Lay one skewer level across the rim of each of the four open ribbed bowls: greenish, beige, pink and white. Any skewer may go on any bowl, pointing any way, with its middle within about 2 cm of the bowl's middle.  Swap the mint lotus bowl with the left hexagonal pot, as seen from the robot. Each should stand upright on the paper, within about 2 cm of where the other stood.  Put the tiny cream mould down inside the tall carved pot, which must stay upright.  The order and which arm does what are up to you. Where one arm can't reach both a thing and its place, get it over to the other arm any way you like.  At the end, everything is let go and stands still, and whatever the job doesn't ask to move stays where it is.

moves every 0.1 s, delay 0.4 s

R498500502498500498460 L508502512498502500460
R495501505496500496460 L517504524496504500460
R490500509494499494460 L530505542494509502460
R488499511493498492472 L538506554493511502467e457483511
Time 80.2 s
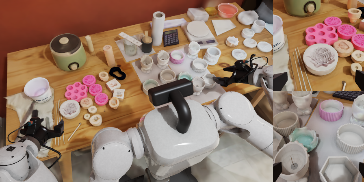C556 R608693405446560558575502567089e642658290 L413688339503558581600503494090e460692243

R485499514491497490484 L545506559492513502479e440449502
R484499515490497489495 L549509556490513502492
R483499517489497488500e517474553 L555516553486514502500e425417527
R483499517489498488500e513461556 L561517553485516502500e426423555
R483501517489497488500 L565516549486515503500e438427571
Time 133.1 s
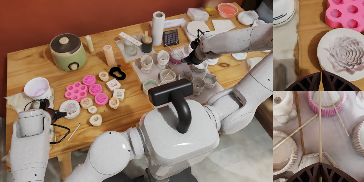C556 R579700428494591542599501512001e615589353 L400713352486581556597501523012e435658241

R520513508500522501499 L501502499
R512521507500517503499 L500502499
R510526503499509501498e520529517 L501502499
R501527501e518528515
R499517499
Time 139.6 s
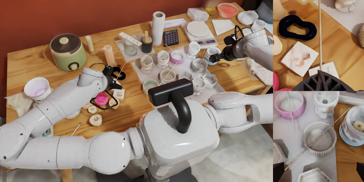C556 R610688427476583551591500542084e645614322 L482697394522580556594499465002e415634300

R505500500 L555524499
R502501500 L531530498e531496538
R502501500 L512530498e518498520
L499517501
L499506501
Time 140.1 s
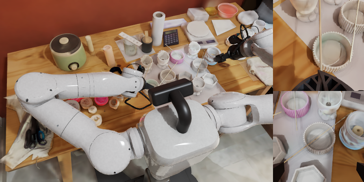C556 R612686427472582550587500549084e644613320 L515702394519581555594500467002e428623331

hold
hold
hold
hold
hold
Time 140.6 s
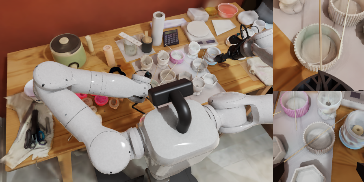C556 R613686427472582550587500549084e644613320 L518710393520582554594500466002e435623340

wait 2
L499511501
L499523502
L499525500
L500520499e510499509
L501514499e511493507
L499510500
L499504500
hold
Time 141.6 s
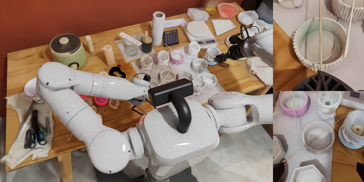C556 R613686427472582550587500549084e644613320 L518718394520582554594499466002e436626342

hold
hold
L501500500499500500514
L501500500499500500510
L501499501500500500507
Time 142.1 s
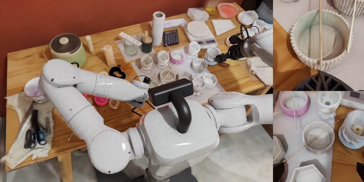C556 R613686427472582550587500549084e644613320 L517720394520582554594500466002e438625344

L500500500
hold
hold
L499487497
L498474493
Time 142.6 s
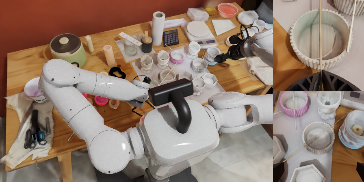C556 R613686427472582550587500549084e644613320 L517720393520582553594500466012e437622341

L495454489501500500540
L492443484501500500540
L491441485502499500540
L491445485503499500525
L494458489502500500513
L495469493
L497483497e499488485
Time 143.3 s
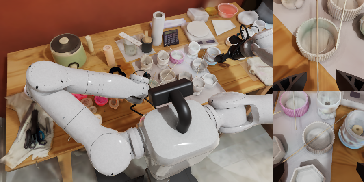C556 R613686427472582550587500549084e644613320 L515701386519583552594499466056e433615333

L499493500e502491492
hold
hold
hold
hold
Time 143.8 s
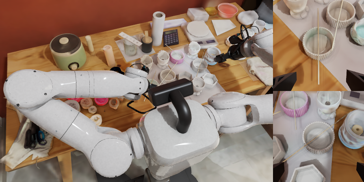C556 R613686427472582550587500549084e644613320 L513688382519582554594500466069e430608322

hold
hold
hold
hold
hold
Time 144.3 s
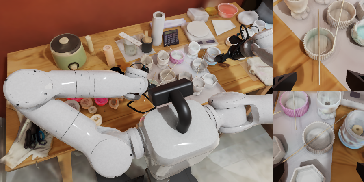C556 R613686427472582550587500549084e644613320 L513688382519582554594500466069e430607321

hold
hold
hold
hold
hold
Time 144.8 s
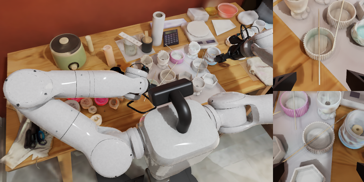C556 R613686427472582550587500549084e644613320 L513688382519582554594500466069e430607321

done
